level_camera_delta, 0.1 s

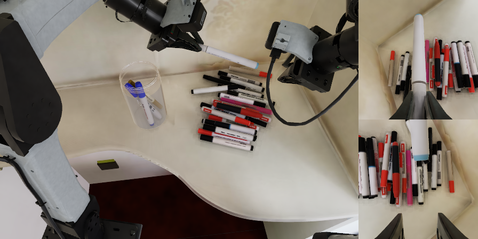R 198 387 368, -34 82 46, 36 -34 87, 32. L 16 353 424, 76 65 -1, -30 34 -89, 12. Camera 600, -5 83 55, 100 6 0

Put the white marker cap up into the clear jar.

R507537512491501498499 L453484487507489511488
